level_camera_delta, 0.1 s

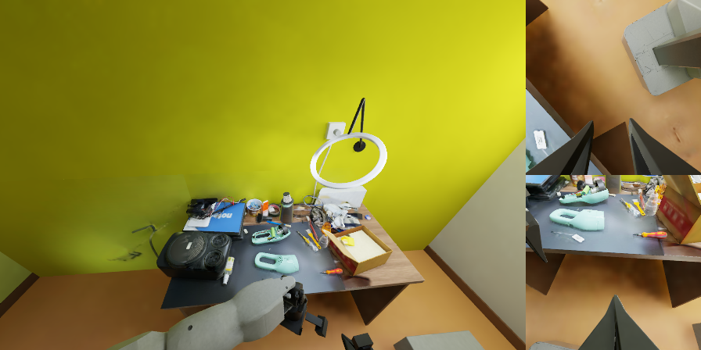R 257 738 157, -14 50 85, 99 0 16, 0. L 112 768 205, 16 98 -9, -47 -1 -88, 37. Base. Camera 870, 0 56 83, 100 0 0

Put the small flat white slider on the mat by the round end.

R500500500500500500500 L500500500500500500499 B510502498
